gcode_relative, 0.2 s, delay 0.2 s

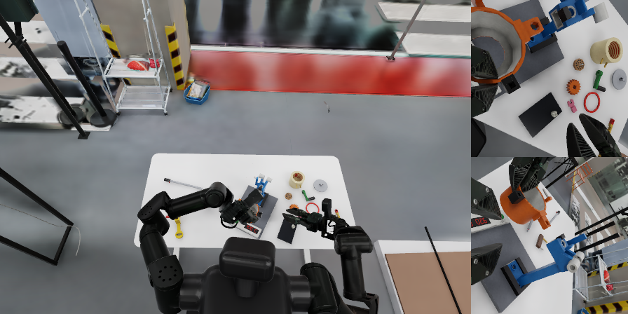R 381 -216 210, 46 79 -40, 67 -60 -44, 34. L 365 -66 194, 26 -44 -86, -83 -56 4, 6. Camera -109 45 1399, 56 -1 -83, 2 -100 2

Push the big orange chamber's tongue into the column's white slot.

T1 G91 G1 X0.0 Y0.0 Z0.0 A0.0 B0.0 C0.0 S34.2
T2 G91 G1 X4.8 Y-4.2 Z-0.2 A0.5 B-0.7 C-0.4 S0.0
